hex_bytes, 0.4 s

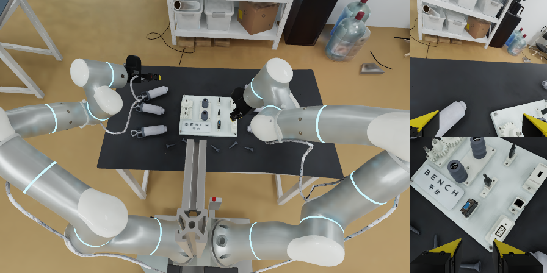R 164 890 605, -26 96 12, 81 15 56, 31. L -238 843 804, 50 66 56, 87 -35 -35, 85. Camera 1034, 2 87 49, 100 -3 0

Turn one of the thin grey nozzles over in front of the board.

6FA5578F975264A6B6A56800800800800800800000
